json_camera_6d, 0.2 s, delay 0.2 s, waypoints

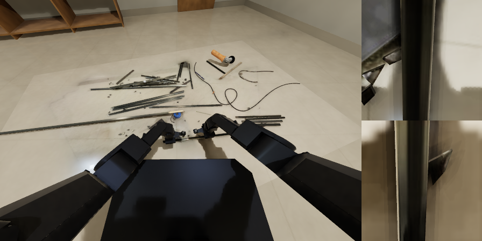R 187 105 755, -1 50 87, -15 -86 49, 50. L -72 141 735, -1 50 87, 15 86 -49, 46. Base. Camera 751, 1 -50 -87
{"right": {"position": [0.187, 0.105, 0.755], "rotation": [-0.989, 0.122, -0.081, -0.146, -0.858, 0.493], "gripper": 0.050}, "left": {"position": [-0.072, 0.141, 0.735], "rotation": [0.989, -0.123, 0.077, 0.146, 0.857, -0.494], "gripper": 0.046}, "base": [0.000, 0.000, 0.000]}

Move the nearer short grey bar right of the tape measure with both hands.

{"right": {"position": [0.188, 0.104, 0.762], "rotation": [-0.991, 0.115, -0.071, -0.135, -0.869, 0.475], "gripper": 0.050}, "left": {"position": [-0.076, 0.144, 0.747], "rotation": [0.992, -0.108, 0.064, 0.126, 0.859, -0.496], "gripper": 0.036}, "base": [0.000, 0.000, 0.000]}
